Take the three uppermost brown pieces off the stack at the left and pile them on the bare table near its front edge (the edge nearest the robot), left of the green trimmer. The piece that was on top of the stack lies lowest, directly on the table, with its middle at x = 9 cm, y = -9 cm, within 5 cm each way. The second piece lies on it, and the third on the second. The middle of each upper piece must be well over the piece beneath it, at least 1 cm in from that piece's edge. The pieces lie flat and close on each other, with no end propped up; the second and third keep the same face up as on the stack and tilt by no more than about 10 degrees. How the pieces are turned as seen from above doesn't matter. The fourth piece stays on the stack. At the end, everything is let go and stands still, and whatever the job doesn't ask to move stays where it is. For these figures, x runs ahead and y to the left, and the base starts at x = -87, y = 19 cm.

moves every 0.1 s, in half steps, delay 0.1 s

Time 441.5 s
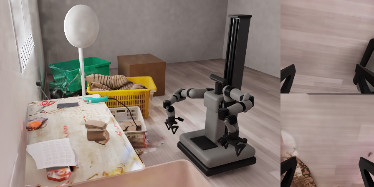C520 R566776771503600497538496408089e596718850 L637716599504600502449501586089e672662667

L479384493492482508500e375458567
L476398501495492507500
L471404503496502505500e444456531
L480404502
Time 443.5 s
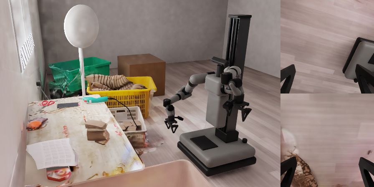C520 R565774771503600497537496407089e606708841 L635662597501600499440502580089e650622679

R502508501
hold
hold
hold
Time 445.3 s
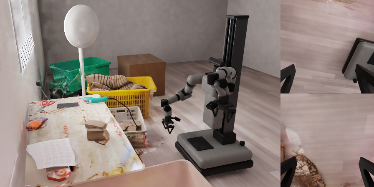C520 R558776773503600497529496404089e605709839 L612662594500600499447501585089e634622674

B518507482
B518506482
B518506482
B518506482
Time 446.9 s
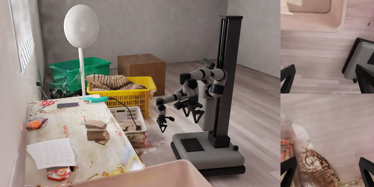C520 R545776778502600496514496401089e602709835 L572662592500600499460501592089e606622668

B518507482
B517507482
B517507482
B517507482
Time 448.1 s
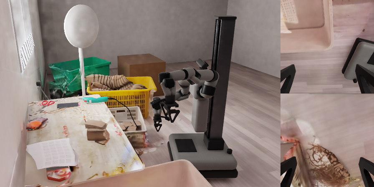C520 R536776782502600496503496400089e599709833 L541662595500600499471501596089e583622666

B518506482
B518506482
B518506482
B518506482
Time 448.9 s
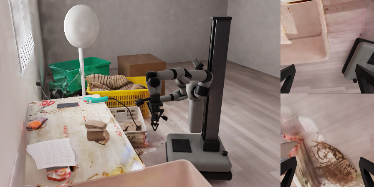C520 R531776786501600496495496400089e597709831 L520662599500600499479501598089e568622666

B519505482
B518505482
B518504482
B518504482
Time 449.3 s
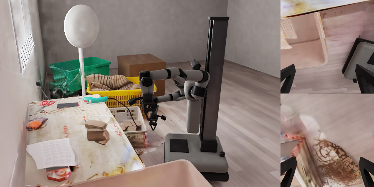C520 R528776787501600496491496401089e596709830 L510662601500600499483501599089e560622667

B518504482
B519505482
B519505482
B519505482
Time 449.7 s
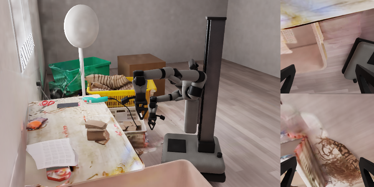C520 R525776790501600496487496401089e595709829 L500662604500600499487501599089e553622668

B519505482
B518505482
B518505482
B518505482
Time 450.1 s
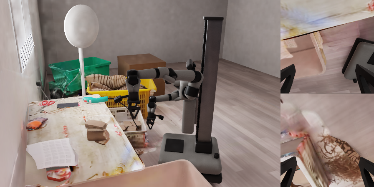C520 R522776792501600496483496402089e594709829 L490662607500600499491501600089e545622669

B518505482
B519505482
B519505482
B519504481
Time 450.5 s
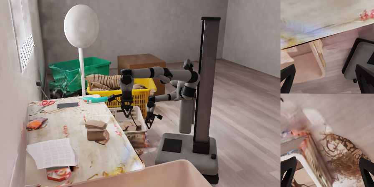C520 R520776794501600496479496402089e593709828 L480662611500600499495501600089e538622670

B519504481
B519505482
B518505482
B518505482
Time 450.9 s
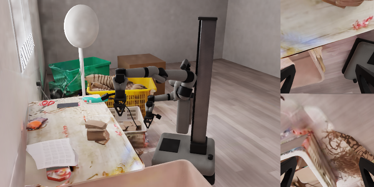C520 R518776797501600496475496403089e592709828 L471662615499600499499501600089e531622672

B518505482
B519505482
B519505482
B519505482
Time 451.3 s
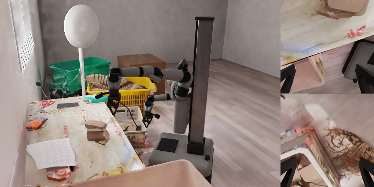C520 R515776799500600496471496404089e591709827 L461662620499600499503501600089e524622674

B519505482
B519505482
B519505482
B518505482
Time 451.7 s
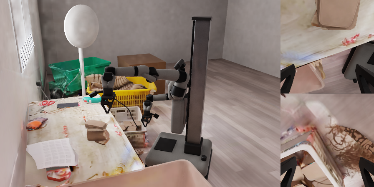C520 R513776802500600496468496405089e589709827 L452662625499600499506501600089e517622676

B518505482
B518505482
B519505482
B519505482
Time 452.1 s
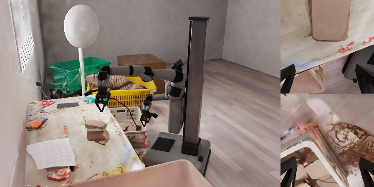C520 R511776804500600496464496407089e588709827 L443662630499600499510501599089e510622679

B519505482
B519505481
B514504487
B509502492
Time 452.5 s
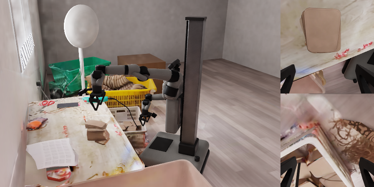C520 R509776807500600496461496408089e587709827 L435662634499600499514501599089e504622682

hold
hold
hold
hold
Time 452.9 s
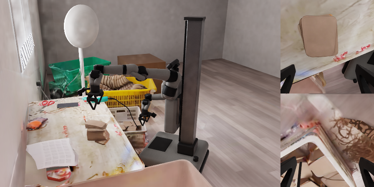C520 R508776808500600496460496409089e587709826 L432662637499600499515501599089e501622683

L498520494500502500500
L493542488
L494560485501504497500
L495558485
L498548490
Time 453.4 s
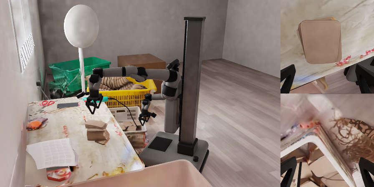C520 R508776808500600496460496409089e587709826 L430671635500600499517501598089e500623681

L497538493500504500500e504498479
L497528493e506496478
L503520488
L507520486
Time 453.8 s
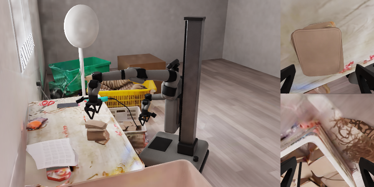C520 R508776808500600496460496409089e587709826 L429678635499600500521500598089e500624678

L504516494
L500514500
L500512500
L499510498
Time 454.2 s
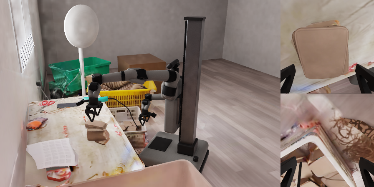C520 R508776808500600496459496409089e587709826 L429681634500600499520501598089e500624677

L500510500
L499510498
L501508497
L502504499
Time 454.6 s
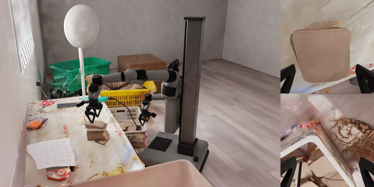C520 R508776808500600496459496409089e587709826 L429683634500600499520501598089e500625676

hold
hold
hold
hold
L501506497
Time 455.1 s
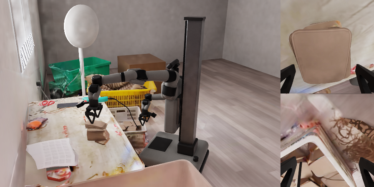C520 R508776808500600496459496409089e587709826 L429684634500600499520501598089e500625676

L503514497
L503512497
L501510497
L499510498
